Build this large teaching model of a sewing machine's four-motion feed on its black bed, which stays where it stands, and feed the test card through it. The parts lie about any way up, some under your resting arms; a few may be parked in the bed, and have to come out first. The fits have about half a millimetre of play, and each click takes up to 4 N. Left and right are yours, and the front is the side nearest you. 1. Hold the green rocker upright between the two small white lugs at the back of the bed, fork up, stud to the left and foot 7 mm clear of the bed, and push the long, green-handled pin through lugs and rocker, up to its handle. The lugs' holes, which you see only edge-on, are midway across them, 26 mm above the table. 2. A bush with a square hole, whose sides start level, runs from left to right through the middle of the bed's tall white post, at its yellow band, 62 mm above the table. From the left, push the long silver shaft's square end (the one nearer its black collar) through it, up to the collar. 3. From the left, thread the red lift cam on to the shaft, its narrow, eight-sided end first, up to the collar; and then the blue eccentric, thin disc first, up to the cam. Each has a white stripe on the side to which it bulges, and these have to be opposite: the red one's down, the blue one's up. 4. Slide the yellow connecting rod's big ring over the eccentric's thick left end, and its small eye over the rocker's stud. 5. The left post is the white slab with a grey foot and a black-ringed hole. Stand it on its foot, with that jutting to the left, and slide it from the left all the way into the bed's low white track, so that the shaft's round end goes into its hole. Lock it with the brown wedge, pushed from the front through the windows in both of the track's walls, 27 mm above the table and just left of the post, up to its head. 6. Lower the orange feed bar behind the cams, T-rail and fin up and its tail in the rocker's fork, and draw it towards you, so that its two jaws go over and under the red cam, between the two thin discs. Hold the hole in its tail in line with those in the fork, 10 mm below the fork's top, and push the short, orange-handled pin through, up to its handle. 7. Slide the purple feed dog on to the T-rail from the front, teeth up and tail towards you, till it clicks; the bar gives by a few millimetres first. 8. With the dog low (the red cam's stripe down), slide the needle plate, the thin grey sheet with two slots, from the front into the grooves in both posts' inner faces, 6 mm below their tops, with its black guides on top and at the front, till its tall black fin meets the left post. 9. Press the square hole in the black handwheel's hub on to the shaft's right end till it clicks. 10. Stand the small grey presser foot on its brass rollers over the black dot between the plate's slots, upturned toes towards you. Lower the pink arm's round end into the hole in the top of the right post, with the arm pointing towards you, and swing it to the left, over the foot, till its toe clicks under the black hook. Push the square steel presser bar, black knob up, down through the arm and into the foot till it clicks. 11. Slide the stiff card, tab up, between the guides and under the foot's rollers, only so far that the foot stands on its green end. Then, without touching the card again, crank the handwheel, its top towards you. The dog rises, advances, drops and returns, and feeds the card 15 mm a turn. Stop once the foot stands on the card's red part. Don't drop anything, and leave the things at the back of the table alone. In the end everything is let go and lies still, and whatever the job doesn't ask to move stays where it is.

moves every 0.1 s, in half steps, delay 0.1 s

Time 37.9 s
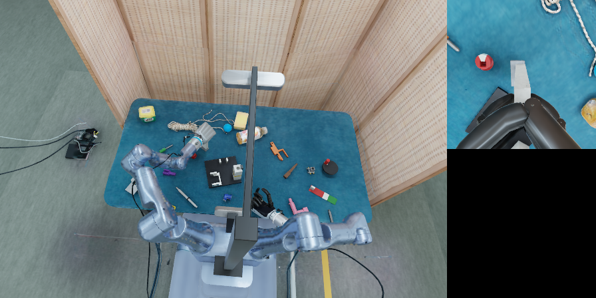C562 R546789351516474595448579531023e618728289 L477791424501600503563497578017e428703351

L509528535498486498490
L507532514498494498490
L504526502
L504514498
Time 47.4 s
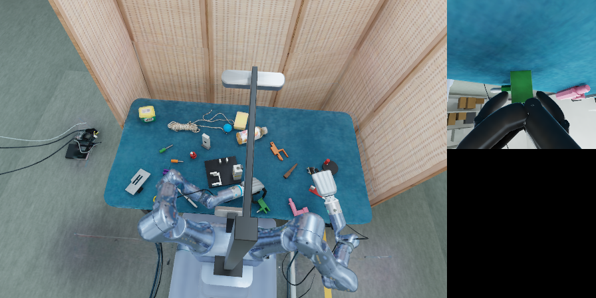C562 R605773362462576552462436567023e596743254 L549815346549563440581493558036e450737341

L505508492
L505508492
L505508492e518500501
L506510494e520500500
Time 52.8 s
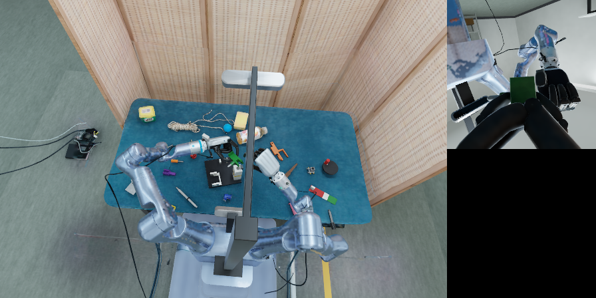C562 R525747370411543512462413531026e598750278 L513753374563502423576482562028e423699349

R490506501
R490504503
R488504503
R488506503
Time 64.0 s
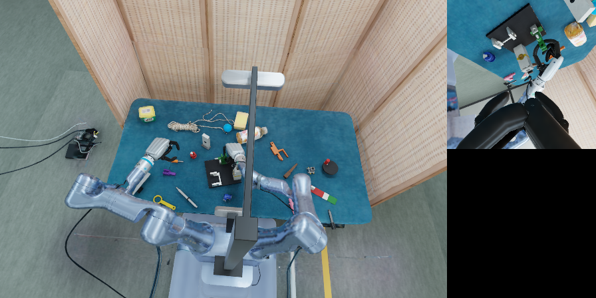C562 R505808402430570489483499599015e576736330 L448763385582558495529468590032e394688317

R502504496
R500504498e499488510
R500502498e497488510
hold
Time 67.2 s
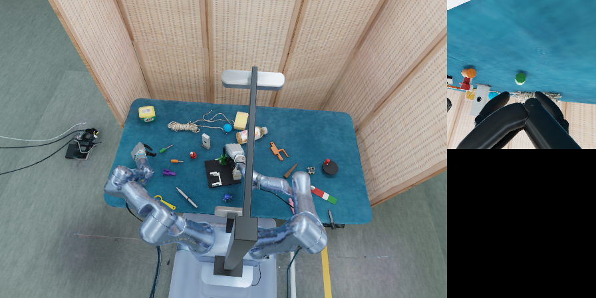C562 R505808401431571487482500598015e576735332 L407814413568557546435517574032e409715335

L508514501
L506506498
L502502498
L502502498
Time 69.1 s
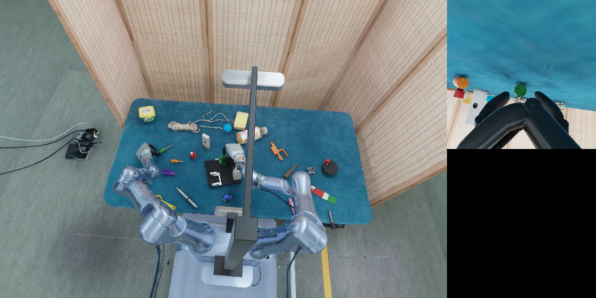C562 R505808401431571487482500598015e576735332 L412820416568557546435518574032e414721337

L509506507
L509508507
L508506505
L510506505
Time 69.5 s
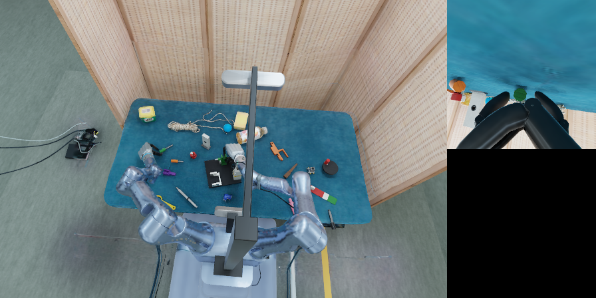C562 R505808401431571487482500598015e576735332 L414821417568557546435518574032e416722338

L506504506
L506504504
L504504502
L500500500
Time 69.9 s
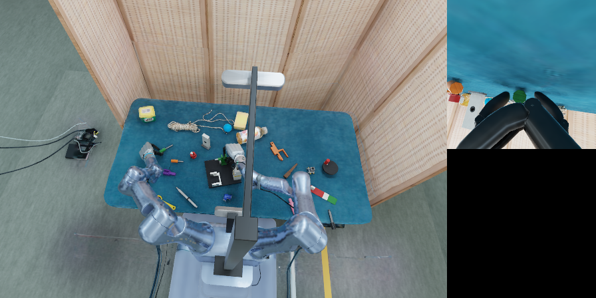C562 R505808401431571487482500598015e576735332 L414821418568557547435517574032e417723338

hold
hold
hold
hold
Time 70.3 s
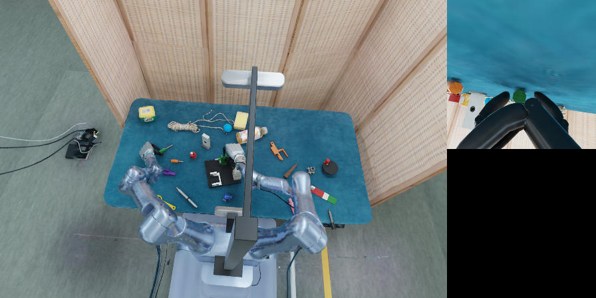C562 R505808401431571487482500598015e576735332 L414821418568557546435518574031e417723338

hold
L498500500
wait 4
L498500500500500502469
L498500500500500502469
L500500500500500500488
L500500500500500500488
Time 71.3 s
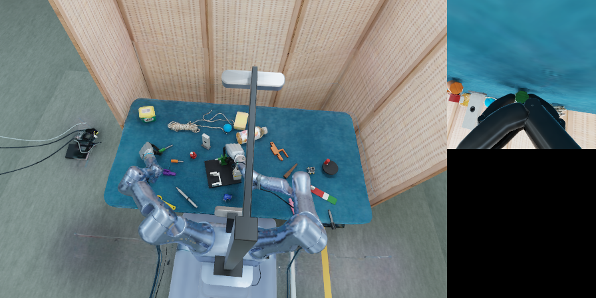C562 R505808401431571487482500598015e576735332 L414821418568557546435517574016e417723338

L500500500500500500488
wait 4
L502476500
L504452500
L527434492510508503490
L555430480518518505490
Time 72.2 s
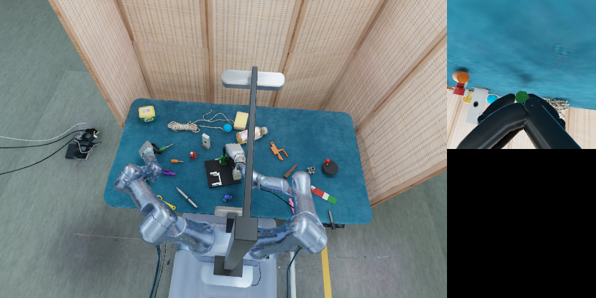C562 R505808401431571487482500598015e576735332 L415816417568557546436516575016e415718339

L586444467523526506490
L592452467527528508490
L603476462523530506490
L607492460518528505490
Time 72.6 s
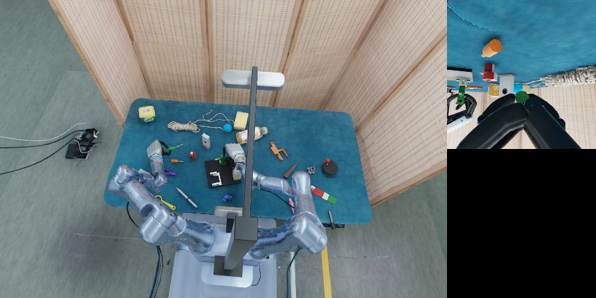C562 R505808401431571487482500598015e576735332 L432805411574553542450501587016e411717336

L607508460512526501490
L607518462508524499490
L602530466502522498490
L596534471500520498490
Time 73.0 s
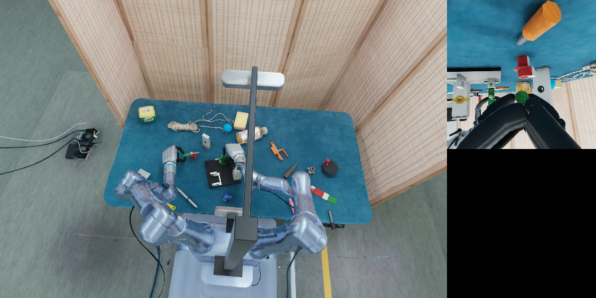C562 R505808401431571487482500598015e576735332 L453807403580551532466493594016e416726335

L580536476498516498490
L571534479498512496490
L555528484498508498490
L547522486498508498490
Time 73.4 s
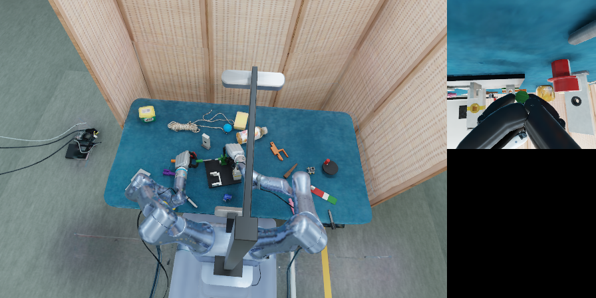C562 R505808401431571487482500598015e576735332 L469815398583551524475495597016e423733335

L533516491498506498490
L524510494
L512504499
L506500502
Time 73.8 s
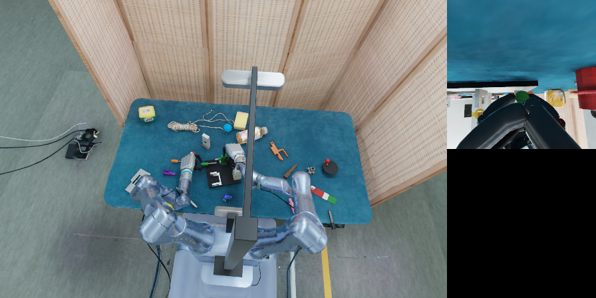C562 R505808401431571487482500598015e576735332 L474818396584550520479497598016e426736335

hold
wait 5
L500498498500500496490
L500496498500498494490
L500496498500496496490
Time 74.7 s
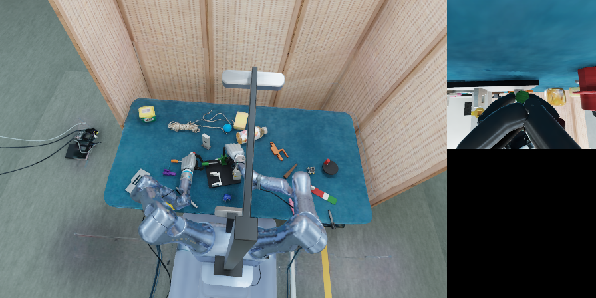C562 R505808401431571487482500598015e576735332 L475818396585549520478497598016e426736335

L502496498500496494490
L506500498498496494490
L510500499
L514500501
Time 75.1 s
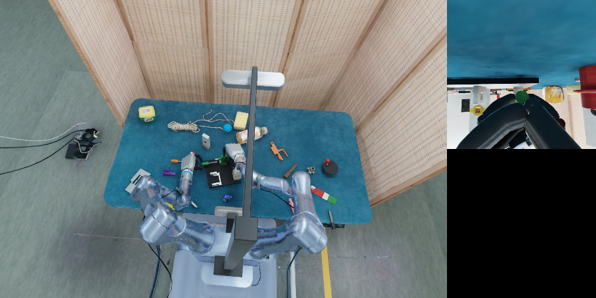C562 R505808401431571487482500598015e576735332 L476817396586547522476498597016e426736334

L510502501
L506502500
L504502500
L504500500
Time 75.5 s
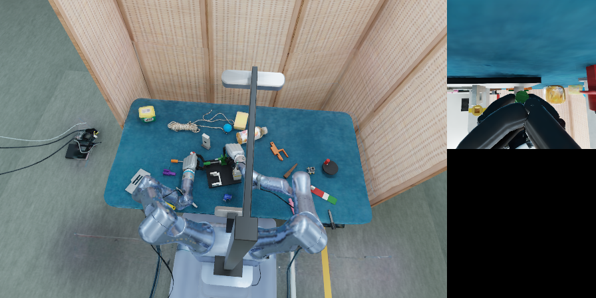C562 R505808401431571487482500598015e576735332 L478817396586546522476499597016e427737335

L504500500
L504500502
L504502500
L506500500
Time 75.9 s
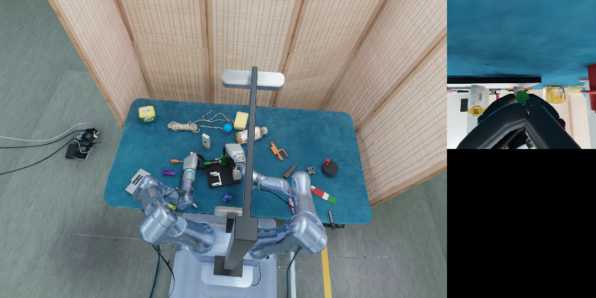C562 R505808401431571487482500598015e576735332 L478817397586547522476498597016e428737335

L508500499
L510500501
L510500501
L510498499
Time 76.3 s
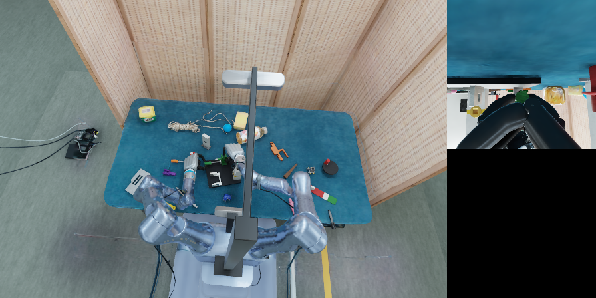C562 R505808401431571487482500598015e576735332 L479817397585547522476499597016e429737335

L508498499
L508500499
L508500501
L506500502
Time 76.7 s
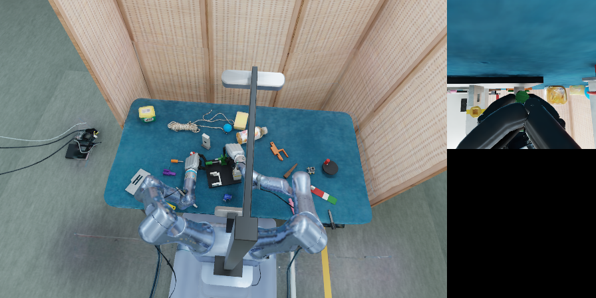C562 R505808401431571487482500598015e576735332 L480817397586547522476499597016e429737335

L506500502
L504500500
L508500501
L514500503
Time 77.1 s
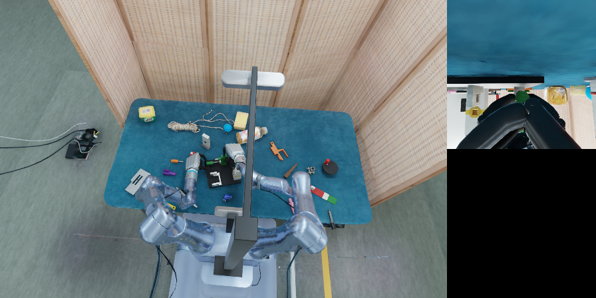C562 R505808401431571487482499598015e576735332 L481817397586547522476499597016e430738335

L516498503
L512498503
L514500503
L514500503
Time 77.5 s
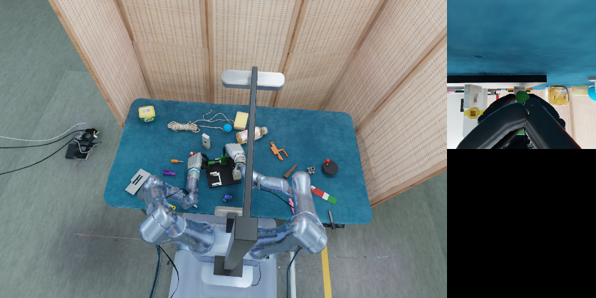C562 R505808401431571488482499598015e576735332 L484817397586547522476499597016e432738336

L512498503
L512498503
L510500501
L508500501
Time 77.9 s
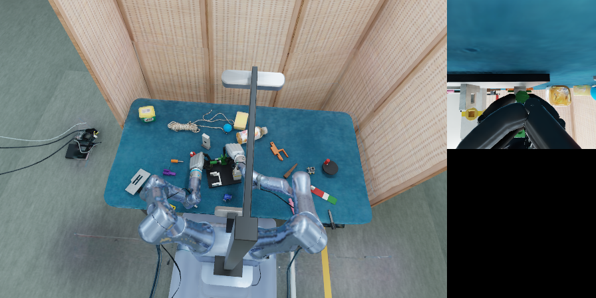C562 R505808401431571487482499598015e576735332 L486817398586547522476499597016e434739336

L506498502e511496509
L506498502e511494509
L504498502
L504500502
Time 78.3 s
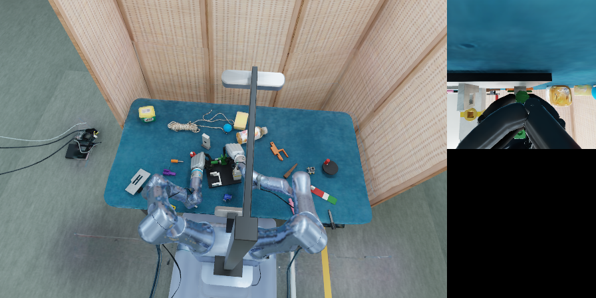C562 R505808401431571488482499598015e576735332 L488817398586547522476499597016e436738337

L506500502
L506500502
L508498501
L500500500
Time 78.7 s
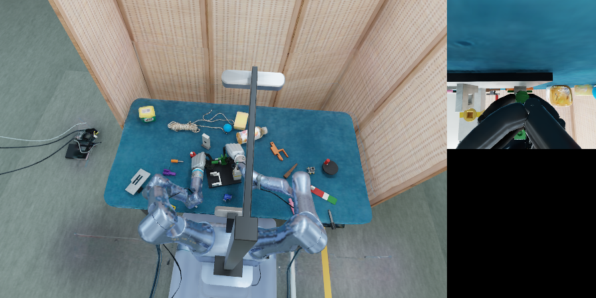C562 R505808401431571488482499598015e576735332 L488817398586547522476499597016e436738337

L500500500
hold
hold
hold
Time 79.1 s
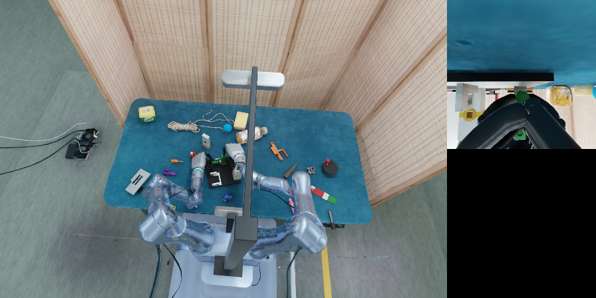C562 R505808401431571488482499598015e576735332 L489818398586546522475499597016e436739337

R498500498502500500516
R498500498502500500516
R500500500500500500512
R496496500
R496496500
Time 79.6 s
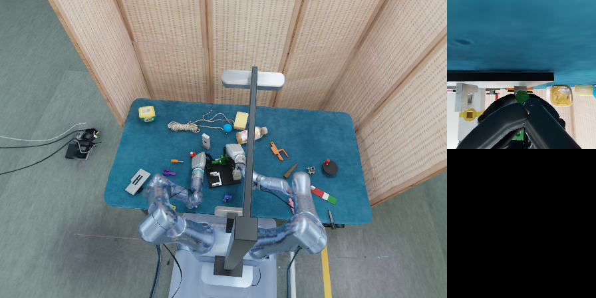C562 R506809401431572488482499598021e576735331 L489817398586546522476499597016e436739337

R496496500
hold
R502494502
R508490501
